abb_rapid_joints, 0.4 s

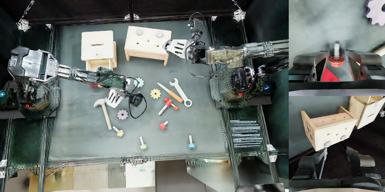R joints -2 -28 38 -45 53 119, 122 -152 237, 58 47 -67, -3 83 56, 43. L joints -4 24 10 5 69 23, -1 99 21, 10 21 -97, -87 49 2, 30. Camera -308 -23 995, 29 -2 -96, -6 -100 0
T_ROB_R: MoveAbsJ [-1.6,-27.6,37.8,-45.1,53.5,118.7], vmax, fine, tool0;
T_ROB_R: g_MoveTo 43.0;
T_ROB_L: MoveAbsJ [-3.6,23.7,10.3,5.0,68.6,22.8], vmax, fine, tool0;
T_ROB_L: g_MoveTo 30.2;

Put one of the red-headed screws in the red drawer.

T_ROB_R: MoveAbsJ [-2.1,-26.0,38.6,-44.7,53.3,118.7], vmax, fine, tool0;
T_ROB_R: g_MoveTo 43.3;
T_ROB_L: MoveAbsJ [-3.6,24.6,11.3,5.1,67.6,22.6], vmax, fine, tool0;
T_ROB_L: g_MoveTo 0.0;
